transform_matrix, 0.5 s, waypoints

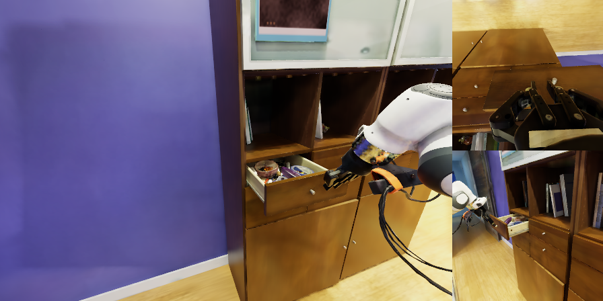R 427 166 -36, 52 -2 -85, 7 100 2, 30. Camera 75 639 281, 90 -29 -34, -33 -94 -6
matrix: -0.850 0.068 0.522 0.427 0.067 0.998 -0.020 0.166 -0.523 0.018 -0.852 -0.036; gripper: 0.030

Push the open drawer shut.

matrix: -0.848 0.053 0.527 0.487 0.044 0.999 -0.029 0.161 -0.528 -0.002 -0.850 -0.035
